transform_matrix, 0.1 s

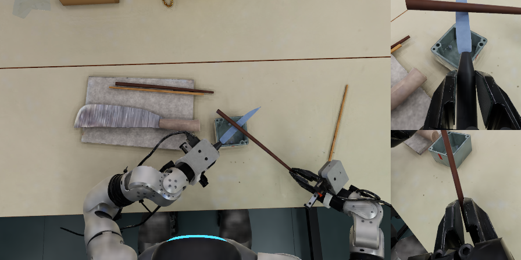R 182 -234 75, 53 68 -51, 79 -62 -1, 6. L 236 -38 90, 52 -59 -62, -76 -65 -2, 20. Camera 148 4 850, 18 0 -98, -1 -100 0
right matrix: 0.322 0.788 0.525 0.182 0.397 -0.616 0.681 -0.234 0.860 -0.011 -0.511 0.075; gripper: 0.006
left matrix: 0.389 -0.762 0.517 0.236 -0.481 -0.647 -0.592 -0.038 0.786 -0.019 -0.618 0.090; gripper: 0.020

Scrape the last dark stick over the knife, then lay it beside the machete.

right matrix: 0.335 0.787 0.518 0.158 0.418 -0.617 0.667 -0.265 0.844 -0.007 -0.536 0.066; gripper: 0.003
left matrix: 0.389 -0.762 0.517 0.236 -0.482 -0.647 -0.591 -0.038 0.785 -0.019 -0.619 0.090; gripper: 0.000
